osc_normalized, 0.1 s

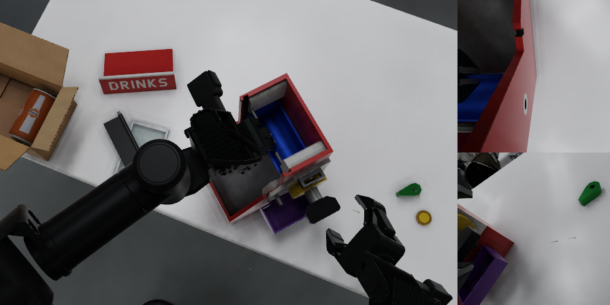R 417 -62 156, 53 44 -72, -85 23 -48, 72. L 484 117 118, 39 -31 -87, 69 -53 50, 6. Camera 217 66 1075, 23 11 -97, 42 -91 0

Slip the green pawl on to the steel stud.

[0.018, -0.023, -0.019, -0.064, -0.067, 0.064, -0.37, 0.000, 0.000, 0.000, 0.000, 0.000, 0.000, 1.00]
